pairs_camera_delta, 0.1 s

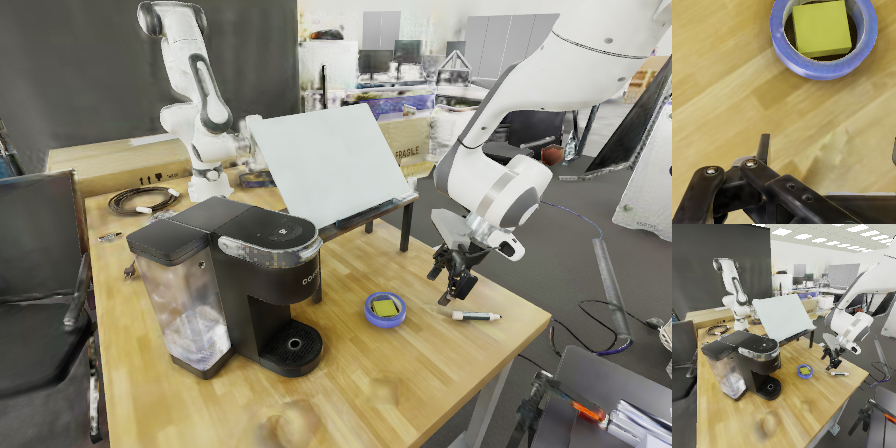R 234 159 768, -43 80 42, -3 -48 88, 87. Camera 584, -1 -87 -49

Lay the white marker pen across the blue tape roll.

position x=+35 y=-6 z=-21 rotation rx=-0.5 ry=+5.9 rz=-7.0 grip=+1
